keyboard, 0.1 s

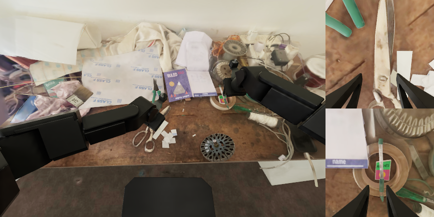R 280 522 372, -4 96 26, 100 2 8, 26. L -46 579 264, 11 98 15, 80 1 -60, 55. Base. Camera 600, -1 87 50, 100 1 0

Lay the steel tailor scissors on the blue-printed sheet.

R> a4 r5 s12 i1 e2 j2 z6 L> f1 w1 z2
